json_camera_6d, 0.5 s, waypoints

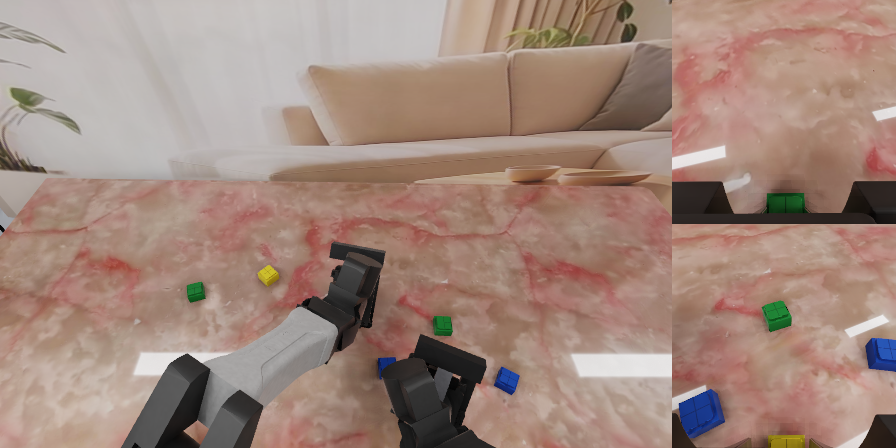R 150 292 658, 31 -9 95, 91 31 -27, 49. L 36 168 789, 18 -9 98, 97 17 -16, 28. Camera 709, 0 -68 -73
{"right": {"position": [0.150, 0.292, 0.658], "rotation": [0.268, -0.947, -0.175, 0.914, 0.308, -0.266], "gripper": 0.049}, "left": {"position": [0.036, 0.168, 0.789], "rotation": [0.155, -0.981, -0.115, 0.972, 0.173, -0.161], "gripper": 0.028}}

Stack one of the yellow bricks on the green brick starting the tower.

{"right": {"position": [0.154, 0.307, 0.660], "rotation": [0.254, -0.956, -0.150, 0.914, 0.288, -0.287], "gripper": 0.050}, "left": {"position": [0.037, 0.148, 0.772], "rotation": [0.146, -0.979, -0.146, 0.972, 0.169, -0.165], "gripper": 0.017}}
